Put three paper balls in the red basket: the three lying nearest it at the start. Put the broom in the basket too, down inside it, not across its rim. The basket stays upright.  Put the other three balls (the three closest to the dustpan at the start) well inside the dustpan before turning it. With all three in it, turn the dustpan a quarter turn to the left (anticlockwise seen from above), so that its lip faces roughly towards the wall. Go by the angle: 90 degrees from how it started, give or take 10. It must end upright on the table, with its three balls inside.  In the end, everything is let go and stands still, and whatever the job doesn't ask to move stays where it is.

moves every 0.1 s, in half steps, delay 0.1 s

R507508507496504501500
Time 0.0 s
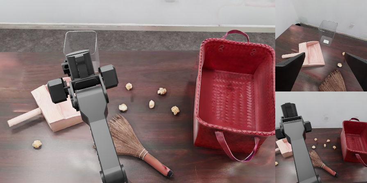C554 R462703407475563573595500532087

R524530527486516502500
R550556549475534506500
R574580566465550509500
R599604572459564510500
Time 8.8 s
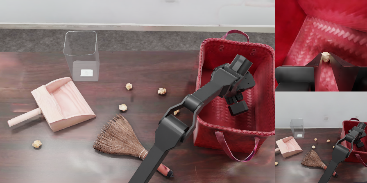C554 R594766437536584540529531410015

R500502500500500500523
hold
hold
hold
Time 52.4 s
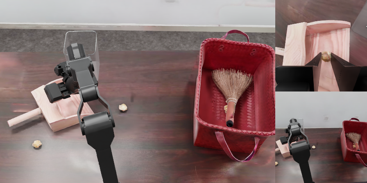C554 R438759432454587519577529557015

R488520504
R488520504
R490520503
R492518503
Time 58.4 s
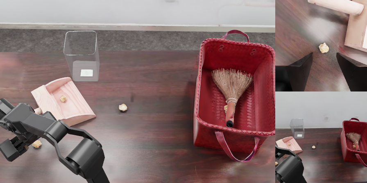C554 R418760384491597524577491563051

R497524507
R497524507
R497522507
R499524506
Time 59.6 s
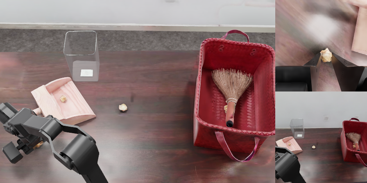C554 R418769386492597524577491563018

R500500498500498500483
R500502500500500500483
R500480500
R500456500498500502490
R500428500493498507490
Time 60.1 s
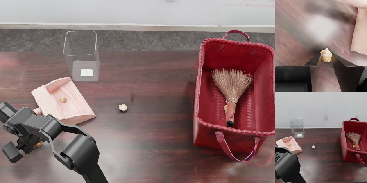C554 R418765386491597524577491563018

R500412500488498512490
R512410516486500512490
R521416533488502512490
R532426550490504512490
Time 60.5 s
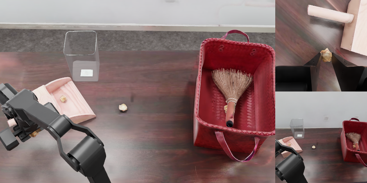C554 R420748390484598515578503563018

R536432555490504512490
R539440559489504510490
R539440561491504507490
R531454548493502505490
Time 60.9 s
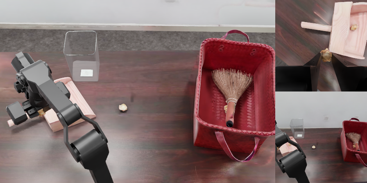C554 R427735401477597509579513560018

R526466537495502505490
R511486519
R503494508
hold
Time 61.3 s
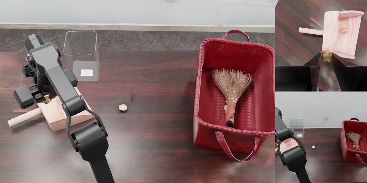C554 R430731406475597506579517558018

hold
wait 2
R504514514498500500490
R517550546491500505490
R538590581483502511490
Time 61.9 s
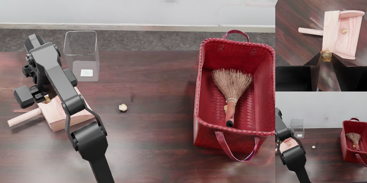C554 R431735409474596504579519558018

R557614597482504515490
R559610584484506516490
R542574554490504514490
R520530523497502507490
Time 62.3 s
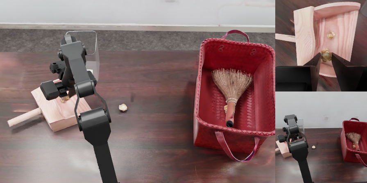C554 R441754424465594495579532553018

R501502506
hold
hold
hold
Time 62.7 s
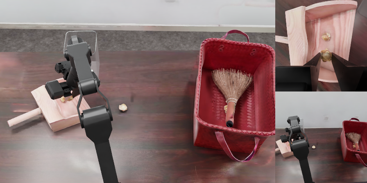C554 R442757426463593494578534552018

hold
R498510498
R493520497
R490524497
R490524499
R490524497498498500490
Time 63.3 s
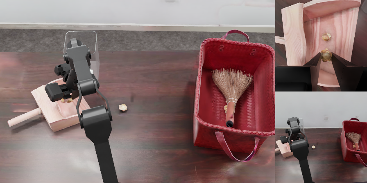C554 R441760425463593494578534552018

R490524499
R490518499
R492516499
R496510501500500500521
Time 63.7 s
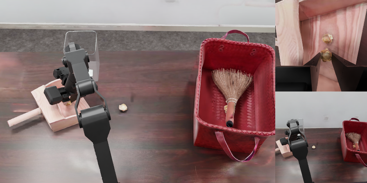C554 R439764425463593494578534553018

R500504500500500500521
R500502498500500500519
hold
hold
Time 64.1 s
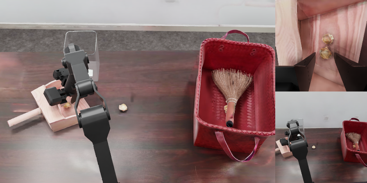C554 R439765425463593493578534553038

hold
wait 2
R504486501
R508474501
R516458500503504495500
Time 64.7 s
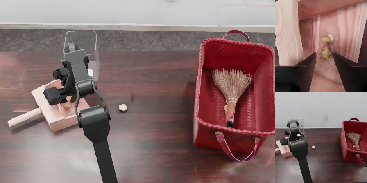C554 R439764425463593494578534553037

R522450499505510491500
R518458499507510491514
R514470498505508493514
R508486497501504496506
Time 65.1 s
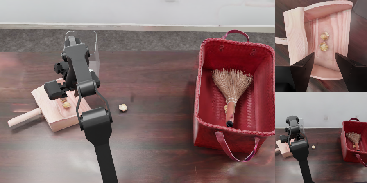C554 R443754425468595499582528549054

R502496498
hold
hold
R514502502502502500500
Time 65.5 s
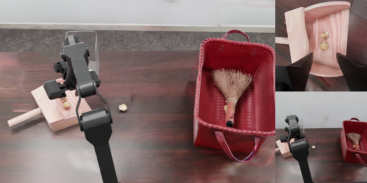C554 R443754424469595499583528549051

R550506511507508495500
R597510514513516490500
R635514513518520485500
R656520500517524481500
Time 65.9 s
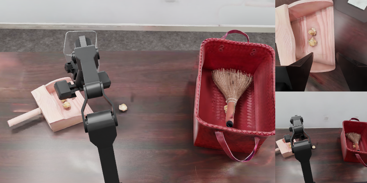C554 R460755426475596509589519542051

R658520485517526479500
R642518475515524480500
R613516471510518482500
R570512478506512489500
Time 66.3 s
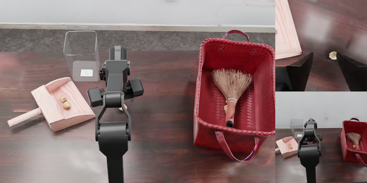C554 R486758423489597521595505530051

R527504490503504495500
R506500497
hold
hold
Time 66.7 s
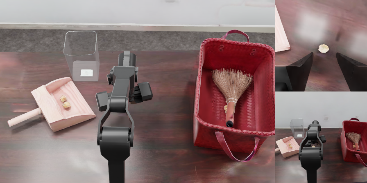C554 R492759421493597524596501527051

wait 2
R498510502
R499518506
R497524507
R495524507
R495524507
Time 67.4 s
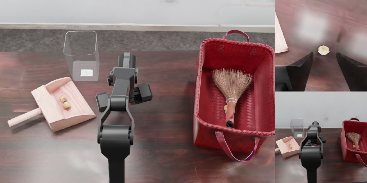C554 R491762422492597524596501528051

R497524507
R497524505
R499524504
R501518504
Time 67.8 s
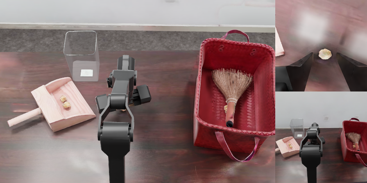C554 R490767423492597524596501528051

R498514502
R500508502498502500460
R500504500498502500460
R500500500500500500464
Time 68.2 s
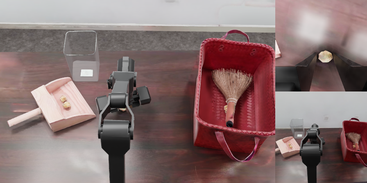C554 R490769423492597523596501527029

R500500500500500500480
R500502498500500500481
R500500502500500500481
R498484500
R498466498
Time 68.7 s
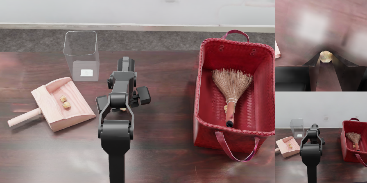C554 R490769423492597523596501527020

R481454497493492505490
R465452495485484508490
R461460496485484510490
R465474493489488508490
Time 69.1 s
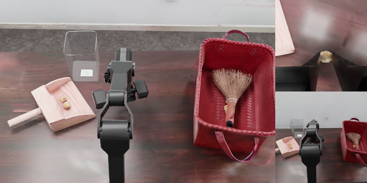C554 R486760423487598516594507533020

R480488499494496503490
R494496501
hold
hold
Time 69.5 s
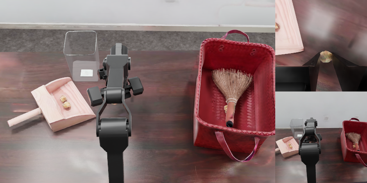C554 R483758423485598512593510536020

hold
hold
R478498501497494505490
R421496501488484514490
R358494496477472524490
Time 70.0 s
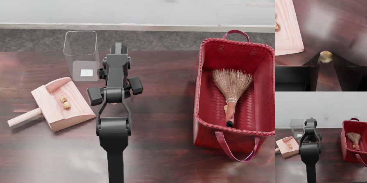C554 R480758423483598510592513537020

R324490483471468526490
R338492469471470522490
R391496471478480515490
R454498487489492508490
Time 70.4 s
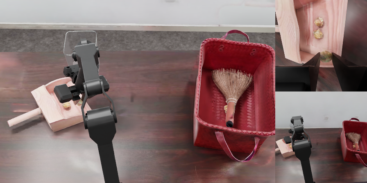C554 R446756419467593485578536551020

R492500497
hold
hold
hold
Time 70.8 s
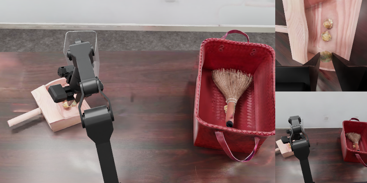C554 R446756419466593484578537551020

hold
R498510498
R493520497
R489524496
R489524496
R489524496
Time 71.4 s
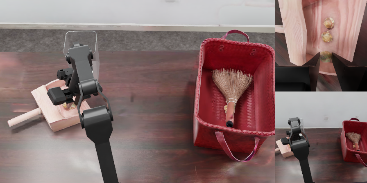C554 R444760418466593484578537551020

R492524497500500498490
R492520497
R494516499
R496510499500500500519
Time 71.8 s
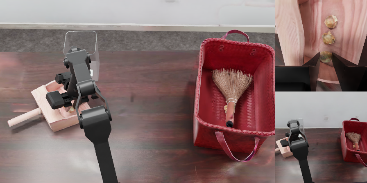C554 R442764417467593484578537551020

R498504502500500500519
R500500500500500500517
hold
hold
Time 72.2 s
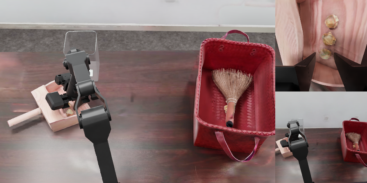C554 R442765417467593484578537551037

hold
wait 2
R508480503502502500500
R517456508504502497500
R513446508501516492500
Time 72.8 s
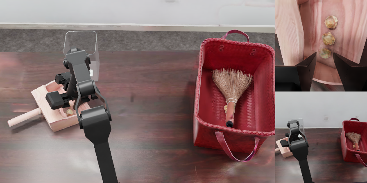C554 R443761418467593486579535550036

R505450503500528488500
R494462499498536486516
R485468496496536488516
R483472494495538491506
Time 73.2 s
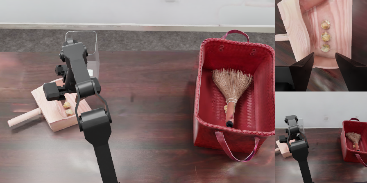C554 R443754418473596490589529534050

R483474494495538493500
R481478495493536493500
R481478495495536493500
R479478495495536495500
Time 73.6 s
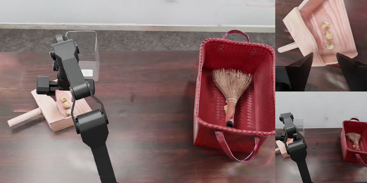C554 R440748417476597494597524509051

R479480495495538495500
R477478495497538494500
R479478493497538494500
R475478492495538495500
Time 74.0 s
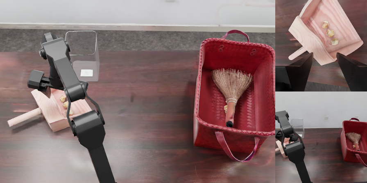C554 R435744416480598498596519480051

R473474492497538494500
R475478494499530496500
R479482495499522496500
R488490498500510498500
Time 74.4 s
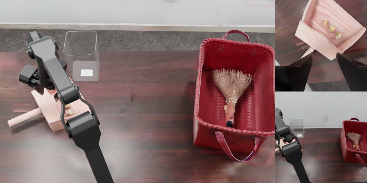C554 R430740415483598501591516461051

R498498498
hold
hold
hold
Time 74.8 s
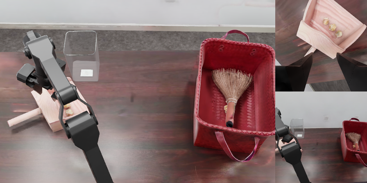C554 R429739414483599501589515458051

hold
R498502500500502500500
R490508497498510498500
R482514499497520496500
R471522498497528494500
R465524497499534494500
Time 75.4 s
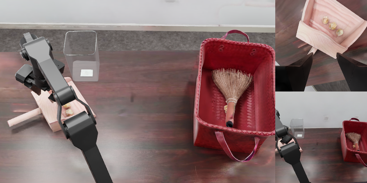C554 R426741414486599501585513448051

R459526496499540494500
R457530494499544494500
R459530494501544494500
R458532492501542496500
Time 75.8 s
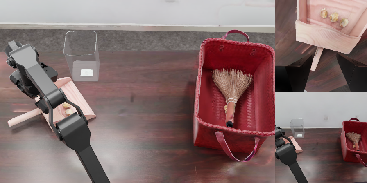C554 R418747413491600504570509429051

R463526493503540495500
R469524492504532497500
R475516496504524497500
R485512496500516498500
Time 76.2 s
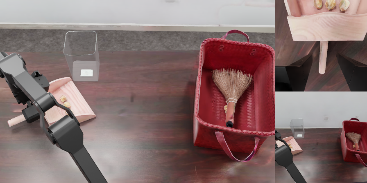C554 R410752411496600509549510413051

R494504499500508500500
hold
hold
hold
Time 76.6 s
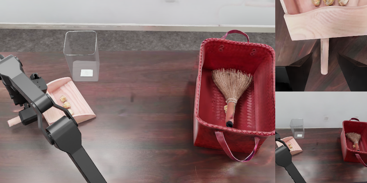C554 R410753411497600509546509412051

hold
R500510500
R500518500498500498500
R500526502495500497500
R498524502495498495500
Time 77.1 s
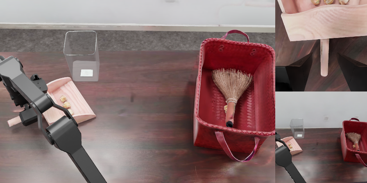C554 R410756411498600508546508411051

R500522502
R500524500497500496500
R500524500
R498524500
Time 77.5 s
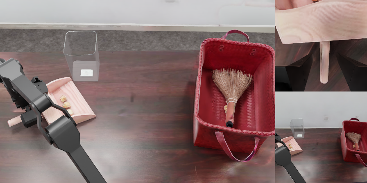C554 R410760411501600505547504412051

R500520500
R500512502
R500508500500500500460
R500504502500500500460
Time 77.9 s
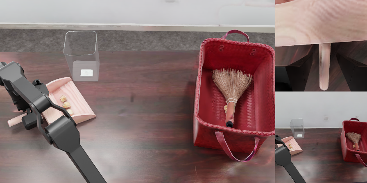C554 R410763411501600505547504412044

R500502500500500500463
R500500500500500500482
R500500500500500500483
R500500500500500500483
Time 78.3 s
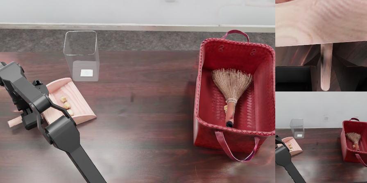C554 R410763411501600506547505412018

R498500500500500500483
R499500496500496500490
R499498490500490500490
R497500482500480500490
R499500476502474500490
R500498474502472500490
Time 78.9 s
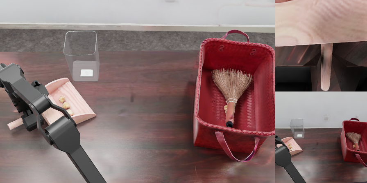C554 R410763409500600505554504416018

R500498474500472500490
R502500475500472500490
R502500475500472500490
R504500475502472500490
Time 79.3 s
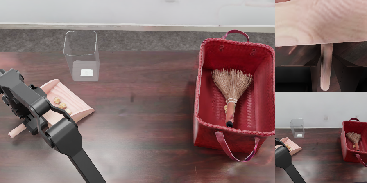C554 R410763403499600505571504430018

R504498475502472500490
R507500477500472500490
R509500477500472500490
R509498477502472500490
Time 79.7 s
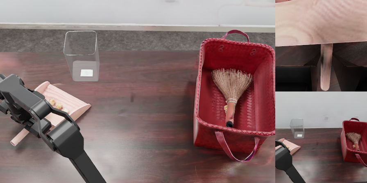C554 R412763398498600505584505446018

R511500476502472500490
R511500476500470500490
R513498480500472500490
R513500480500472500490
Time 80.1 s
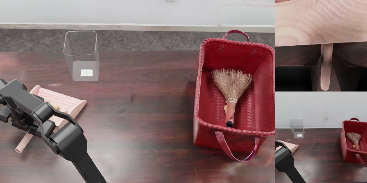C554 R414763394497600504592505461018

R513500480502472500490
R515500480502472500490
R515500480502472500490
R518500483500472500490
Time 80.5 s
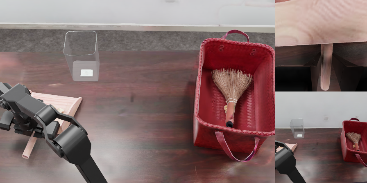C554 R417763390496600504598505480018

R518498485500472502490
R520498483500472500490
R520500485502472500490
R520500487502472500490
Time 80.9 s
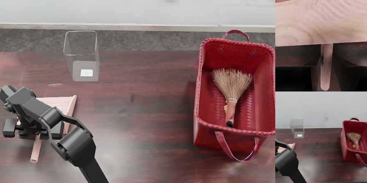C554 R421763387495600503600505499018

R520500487502472500490
R523498489502472500490
R525500488500472500490
R523498493500472502490
